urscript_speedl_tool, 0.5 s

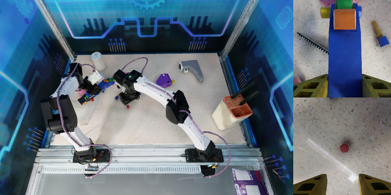R -120 852 461, -20 98 4, 77 14 62, 35. L -312 845 550, 34 86 37, 68 4 -73, 33. Camera 951, -1 87 49, 100 2 0

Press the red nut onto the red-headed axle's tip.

speedl(in_tool([0.009, -0.009, 0.019, -0.09, 0.02, -0.27]), a=5) # right
rq_move(155) # right
speedl(in_tool([0.000, 0.001, 0.000, 0.00, 0.00, 0.00]), a=5) # left
rq_move(203) # left
